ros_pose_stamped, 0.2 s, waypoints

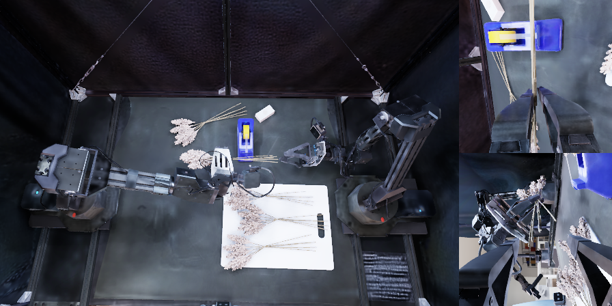R 137 -188 117, -4 100 2, 5 2 -100, 54. L 122 -4 122, 65 -23 -73, -75 -3 -66, 3. Camera -168 -18 971, 34 1 -94, 2 -100 0
right_pose: {position: {x: 0.1372, y: -0.1878, z: 0.1168}, orientation: {x: -0.701, y: -0.030, z: -0.004, w: 0.713}}
right_gripper: {position: 0.0544}
left_pose: {position: {x: 0.1220, y: -0.0037, z: 0.1219}, orientation: {x: -0.637, y: 0.677, z: -0.327, w: 0.170}}
left_gripper: {position: 0.0030}

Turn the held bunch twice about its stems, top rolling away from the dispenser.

right_pose: {position: {x: 0.1381, y: -0.1877, z: 0.1174}, orientation: {x: -0.701, y: -0.015, z: 0.013, w: 0.713}}
right_gripper: {position: 0.0552}
left_pose: {position: {x: 0.1249, y: -0.0063, z: 0.1225}, orientation: {x: -0.626, y: 0.676, z: -0.343, w: 0.184}}
left_gripper: {position: 0.0000}
